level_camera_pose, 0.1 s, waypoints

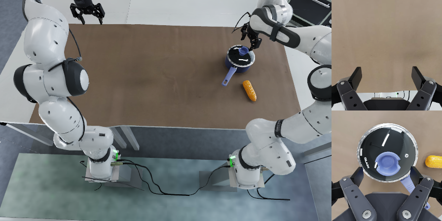R 466 910 842, 0 100 -1, 36 -1 -93, 87. L -376 733 826, 3 100 -3, 100 -3 -5, 88. Camera 1077, -1 91 42, 100 1 0
R617727460500600499536499407087 L406683456503600497600497495088

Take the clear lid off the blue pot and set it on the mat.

R616737460500600500537500407088
